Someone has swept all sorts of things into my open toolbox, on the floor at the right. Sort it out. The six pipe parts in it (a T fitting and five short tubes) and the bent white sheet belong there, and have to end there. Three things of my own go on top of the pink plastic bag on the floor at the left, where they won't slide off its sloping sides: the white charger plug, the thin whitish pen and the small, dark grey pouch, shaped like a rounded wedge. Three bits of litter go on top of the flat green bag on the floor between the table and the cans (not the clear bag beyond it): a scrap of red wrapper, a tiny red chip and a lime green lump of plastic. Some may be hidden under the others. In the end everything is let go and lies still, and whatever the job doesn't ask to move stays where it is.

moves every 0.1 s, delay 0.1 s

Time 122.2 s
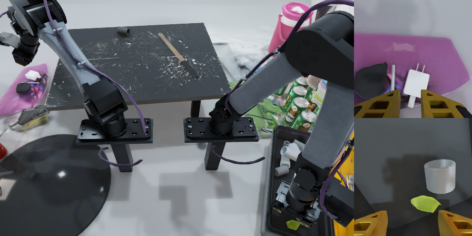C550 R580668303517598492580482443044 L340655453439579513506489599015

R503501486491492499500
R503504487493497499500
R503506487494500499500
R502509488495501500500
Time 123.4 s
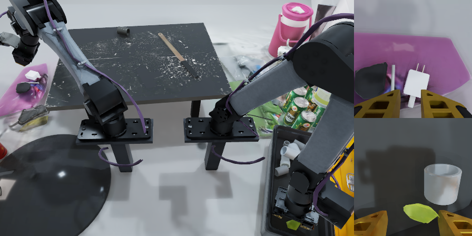C550 R582672301520597489584477451044 L340655453439579513506489599015

R501512491497501502500
R500510492497501502500
R499508492498501502500
R499508492498502502500
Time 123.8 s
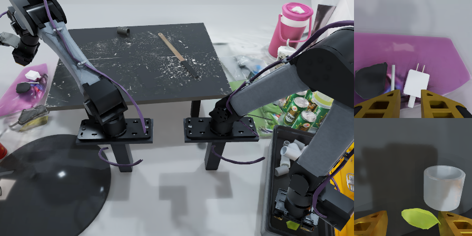C550 R582674301521597489584477452044 L340655453439579513506489599015

R499508492498501502500
R500508492498501502500
R500508492498501502500
R500508493498501502500
R499508493497501502500
R499507493497501502500
R500507492497501502500
R499508493498501502500
R499508492498501502500
R499508492497501502500
R499508493498501502500
R500505492498501502500
R501503491498501502500
R502503491497501502495
R502504490497501502495
R501506491497501502500
R499507491498502502500
R499508492498502502500
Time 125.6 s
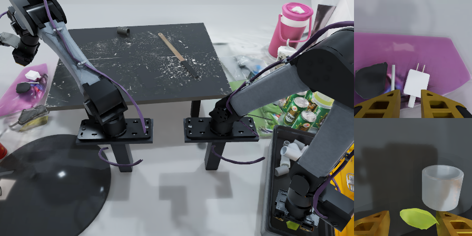C550 R583674300521597489584476452040 L340655453439579513506489599015

R500507492498501502500
R500507492498501502500
R500507492498501502500
R500507492498501502500
R500507492498501502500
R499506493498501502500
R499503494497501501500
R500502496
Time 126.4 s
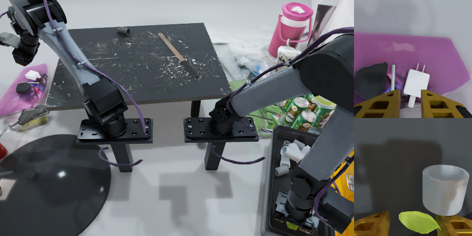C550 R583675300519597489584478451040 L340655453439579513506489599015

R500502497
R500502497
R500502497
R500502497
R500502497
R500502497
R500502497
R500502497
R500502497
R500502497
R500502497499501500495
R500502497499501500495
R500501497499501500492
R501501497498500500492
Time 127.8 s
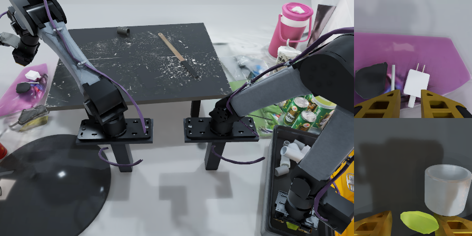C550 R582675300518598489585478451034 L340655453439579513506489599015

R502501497498500499492
R503501497499500499492
R503500497499500499492
R503500498499500498492
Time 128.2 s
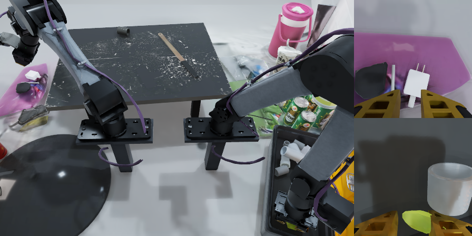C550 R581676300517598488585479451022 L340655453439579513506489599015

R504500497499500498492
R504499498499500498492
R503499498499500498492
R503499499500500498493
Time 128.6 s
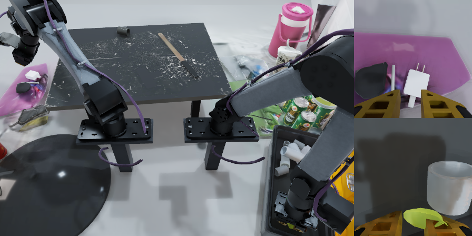C550 R582676299517598487585479451016 L340655453439579513506489599015

R503499499500500499495
R503499499500500499506
R503499499
R502499500
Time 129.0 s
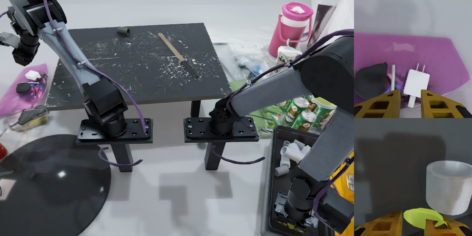C550 R582676299517598487585479451016 L340655453439579513506489599015

R502499500
hold
R502499500
R502499500
R502499500
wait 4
R498495505502500500500
R494490508503500501500
R491477511503500501500
R488463513504500502500
R485449520502500500500
R481445529502501499500
R482455554503497500500
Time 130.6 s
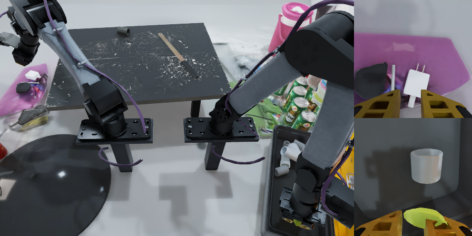C550 R582664299520597484584475452016 L340655453439579513506489599015

R487465573504494501500
R499478586505489502500
R504485587506488504500
R507490582505486504500
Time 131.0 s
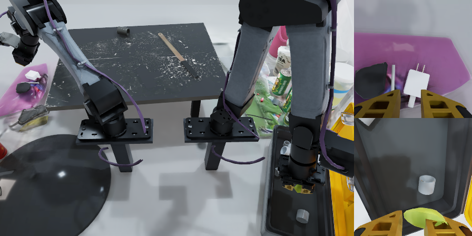C550 R583652319525596486589471464015 L340655453439579513506489599015

R506492580504486505500
R502495579503484505500
R501496578502483505500
R501497576502481504500
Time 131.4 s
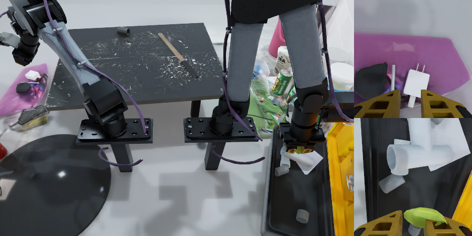C550 R590649347526597496596474488015 L340655453439579513506489599015

R506496575501480502500
R509501575500480502500
R509507576500480502500
R507516574500481501500
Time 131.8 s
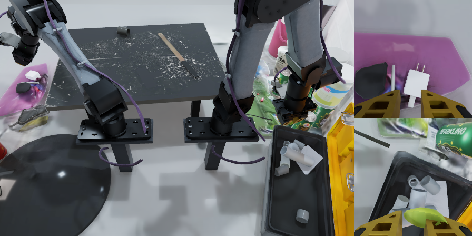C550 R592650374522597505596477517015 L340655453439579513506489599015

R507521574500482500500
R508527571500483499500
R509531570501484498500
R509535559501487497500
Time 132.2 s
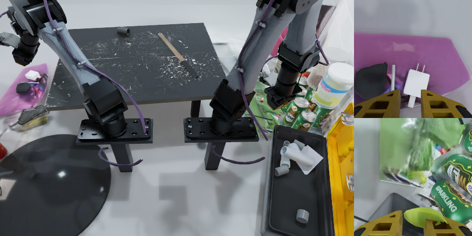C550 R592659398515599508590483541015 L340655453439579513506489599015

R508537549502490497500
R506536530501495497500
R506535517501498497500
R504528507
